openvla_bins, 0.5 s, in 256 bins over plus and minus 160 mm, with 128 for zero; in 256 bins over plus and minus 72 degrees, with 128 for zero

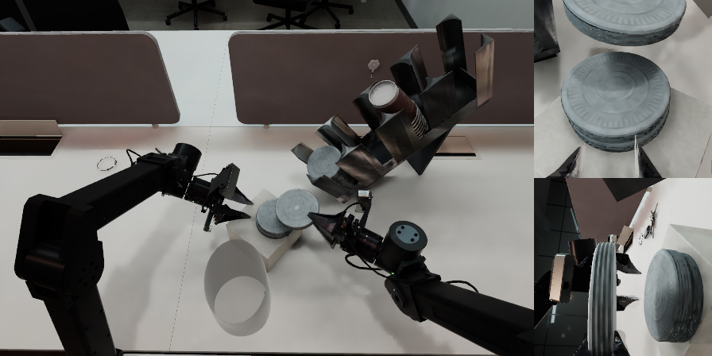R 100 86 637, -82 -40 41, 15 54 83, 11. L -48 75 707, 90 36 25, -15 79 -60, 35. Camera 733, -1 -61 -80

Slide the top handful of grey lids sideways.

146 92 104 149 177 137 0 128 129 130 128 128 128 98
